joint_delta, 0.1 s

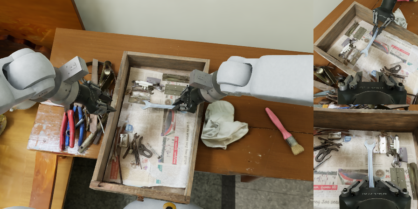R joints -145 -72 72 92 78 -12 -21, 438 44 44, -1 51 -86, 100 1 0, 12. L joints 91 27 -31 -119 -78 26 27, 377 229 166, 18 -43 -88, -87 -49 6, 35. Camera 89 61 951, 36 4 -93, 12 -99 0

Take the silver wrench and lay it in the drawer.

R473499505484481500505488 L392499639472437488446501
